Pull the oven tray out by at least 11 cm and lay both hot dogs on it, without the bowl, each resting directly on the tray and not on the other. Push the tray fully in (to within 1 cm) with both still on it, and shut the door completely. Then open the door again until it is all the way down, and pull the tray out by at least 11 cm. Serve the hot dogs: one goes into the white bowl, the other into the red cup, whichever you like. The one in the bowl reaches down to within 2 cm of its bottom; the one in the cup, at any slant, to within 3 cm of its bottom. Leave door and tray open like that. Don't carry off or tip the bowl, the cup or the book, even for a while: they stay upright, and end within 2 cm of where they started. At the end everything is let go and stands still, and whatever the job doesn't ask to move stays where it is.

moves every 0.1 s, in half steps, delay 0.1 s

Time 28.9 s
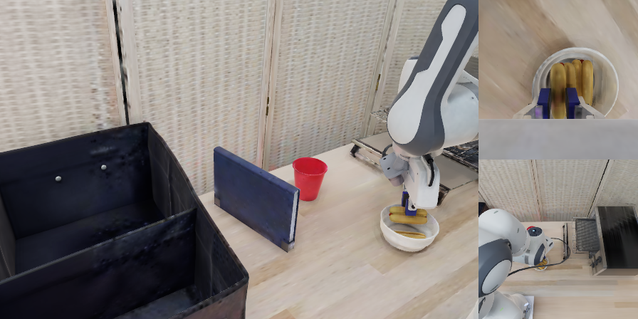C530 R587619419508599491514508599016e592469367

R531432576471480509500
R543446608462476512500
R546450614464476513500
R542452610469474510500
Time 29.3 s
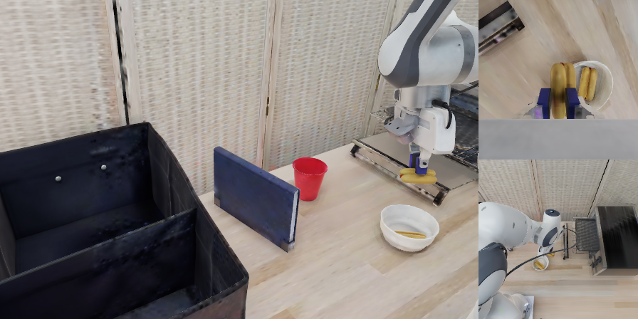C530 R596604437504595470496530595016e594470367

R540452611476474508500
R543462617489474506500
R548468618499472507500
R546476616513472506500
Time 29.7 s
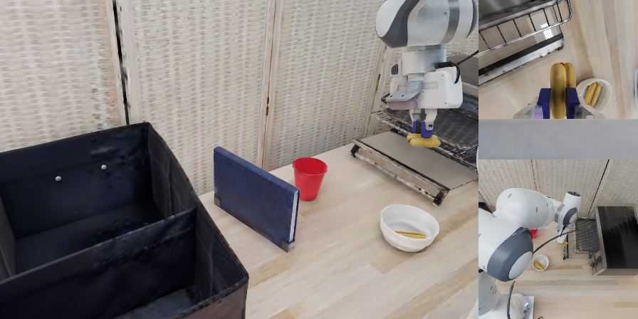C530 R604597458506592462478538590016e596476381

R546482616522472506500
R545492618536472505500
R548498618541472505500
R540504603539476505500
